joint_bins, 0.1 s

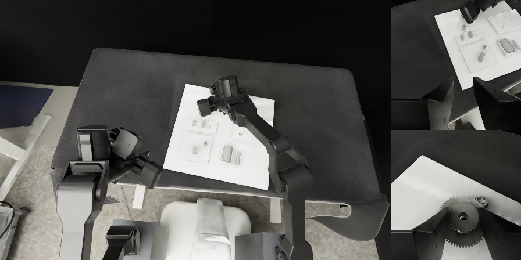R joints 25 130 98 -13 0 0, 542 2 55, 64 29 -71, 41 -91 0, 30. L joints 5 52 63 -62 22 25, 234 206 237, 61 -32 -72, -46 -89 0, 22. Camera 19 55 854, 43 2 -90, 8 -100 2

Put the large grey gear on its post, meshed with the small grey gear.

128 128 127 129 127 127 71 128 128 128 128 128 128 64
